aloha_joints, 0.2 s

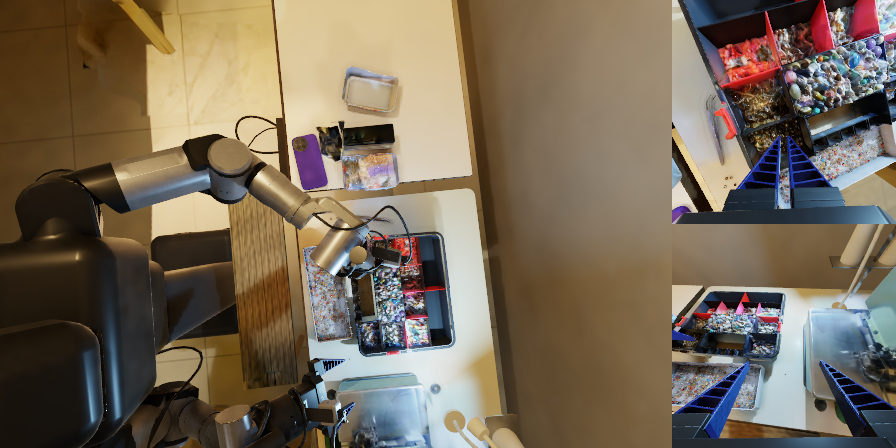R joints -10 -7 -8 -137 -14 86 -93, 438 -231 162, 80 10 -59, 11 -99 -1, 103. L joints -70 30 -49 -64 61 73 63, 516 56 64, 26 -21 -94, -30 -95 13, 12. Camera 446 110 1039, 0 5 -100, 99 -10 0
[-1.215, 0.524, -0.863, -1.117, 1.066, 1.276, 1.095, 0.12, -0.168, -0.119, -0.133, -2.395, -0.241, 1.500, -1.615, 1.00]

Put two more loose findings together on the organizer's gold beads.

[-1.210, 0.532, -0.863, -1.140, 1.058, 1.274, 1.082, 0.21, -0.168, -0.119, -0.133, -2.395, -0.241, 1.500, -1.615, 1.00]
